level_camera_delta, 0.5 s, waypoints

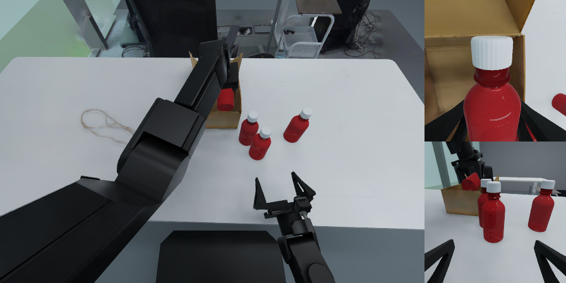R 164 496 164, -16 1 99, 99 0 16, 99. L 38 460 458, 22 95 22, 98 -21 -7, 51. Base. Camera 580, -1 87 50, 100 2 0

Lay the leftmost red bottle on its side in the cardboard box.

R500500500500500500500 L503534494485500498459 B500500500
